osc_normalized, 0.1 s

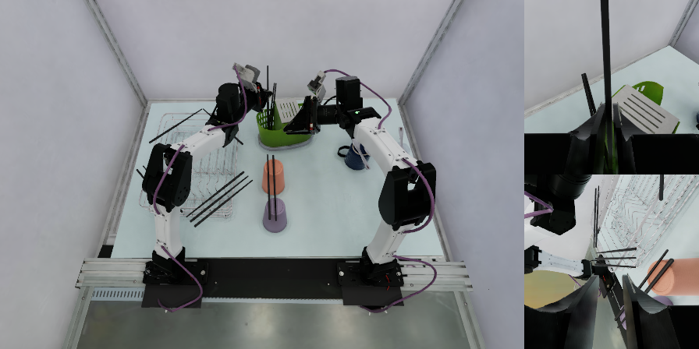R 377 -52 272, 19 94 -28, 39 -34 -86, 23. L 547 12 257, 79 -62 0, -61 -78 12, 5. Camera -188 7 960, 50 3 -86, 1 -100 -2

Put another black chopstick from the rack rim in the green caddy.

[0.000, 0.000, 0.000, 0.000, 0.000, 0.000, 0.46, 0.001, 0.000, -0.019, 0.005, 0.008, 0.000, 1.00]
